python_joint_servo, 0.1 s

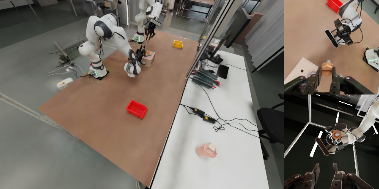R joints 2 32 7 -137 104 56 -6, 397 -191 329, -3 77 63, -95 17 -25, 34. L joints -11 6 -43 -117 -36 148 24, 385 -45 353, 2 -64 -77, -76 -51 40, 26. Camera 853 -1147 882, -23 55 -80, 88 46 6
right.servo_j([0.032, 0.565, 0.121, -2.387, 1.814, 0.977, -0.097])
right.gripper.move(0.034)
left.servo_j([-0.185, 0.110, -0.749, -2.044, -0.636, 2.585, 0.424])
left.gripper.move(0.026)

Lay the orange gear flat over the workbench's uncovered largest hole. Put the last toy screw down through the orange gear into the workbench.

right.servo_j([0.021, 0.539, 0.106, -2.405, 1.794, 0.962, -0.083])
right.gripper.move(0.035)
left.servo_j([-0.209, 0.111, -0.717, -2.049, -0.459, 2.523, 0.281])
left.gripper.move(0.000)
